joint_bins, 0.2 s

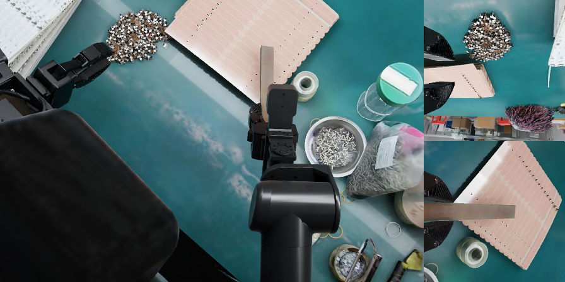R joints -4 -19 35 -111 -17 60 -1, 392 -22 106, 47 39 -79, 62 -78 -1, 26. L joints 54 25 0 -117 110 -7 -4, 258 297 145, 86 -7 -50, 50 -4 87, 30. Camera 133 -92 1158, 13 11 -99, 65 -76 0

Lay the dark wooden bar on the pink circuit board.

91 142 147 164 132 124 147 0 128 128 128 128 128 128 128 72
